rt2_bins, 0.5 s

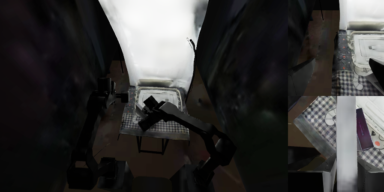R 273 38 152, 30 29 -91, 67 -75 -1, 16. L 356 250 294, 78 1 -63, 1 -100 0, 86. Camera -116 48 833, 66 4 -75, 5 -100 -1

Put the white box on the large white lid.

0 128 128 150 128 128 128 255 128 128 128 128 128 128 0
